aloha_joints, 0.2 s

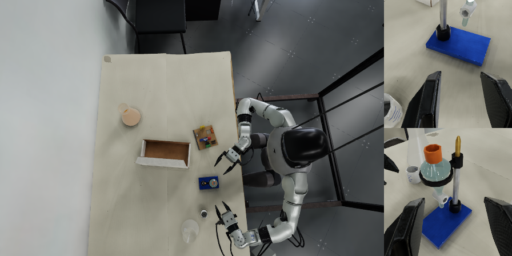R joints -46 -44 56 -38 65 26 -38, 278 41 140, 72 64 -25, 66 -75 -2, 51. L joints -29 71 -29 29 -52 -11 -67, 295 209 83, 30 -83 -47, -94 -35 2, 33. Camera 417 89 1143, -2 -25 -97, -100 10 0
[-0.512, 1.240, -0.513, 0.501, -0.902, -0.189, -1.177, 0.40, -0.809, -0.775, 0.969, -0.656, 1.129, 0.461, -0.660, 0.61]

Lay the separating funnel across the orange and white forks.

[-0.512, 1.240, -0.513, 0.501, -0.902, -0.189, -1.177, 0.40, -0.836, -0.733, 0.985, -0.628, 1.107, 0.465, -0.647, 0.62]
